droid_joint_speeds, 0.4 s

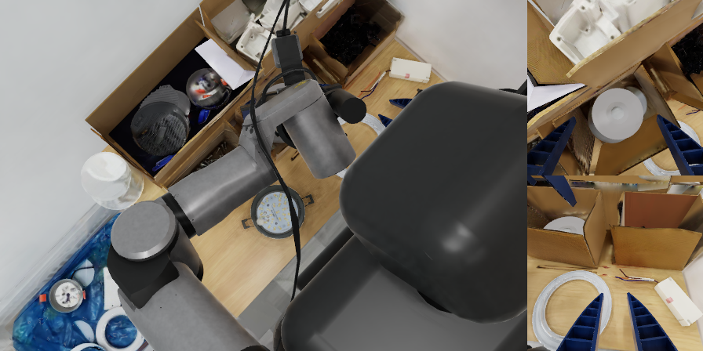R joints 57 -22 15 -120 31 0 -51, 162 -252 69, 80 7 -60, 10 -100 1, 30. L joints -72 14 -82 -97 39 77 19, 311 -131 125, 35 -23 -91, -55 -84 0, 102. Camera 131 118 1226, 10 -11 -99, -73 -68 0

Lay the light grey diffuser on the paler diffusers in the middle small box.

[0.00, 0.00, 0.00, 0.00, 0.00, 0.00, 0.00, 0.70, -0.10, 0.06, 0.12, -0.19, 0.13, 0.17, -0.03, 0.00]
